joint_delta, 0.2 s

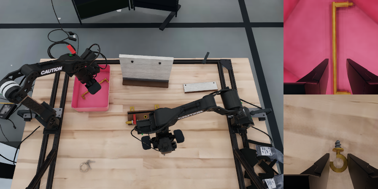R joints 8 123 89 -59 -26 -93, -127 -83 49, -43 -10 -90, -19 98 -2, 22. L joints 51 87 49 -42 2 11, 207 278 58, 10 -14 -99, -77 -63 1, 21. Camera -305 10 1041, 41 0 -91, 0 -100 -1

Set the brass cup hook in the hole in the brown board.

R505502527477560508478 L500500500500500500499
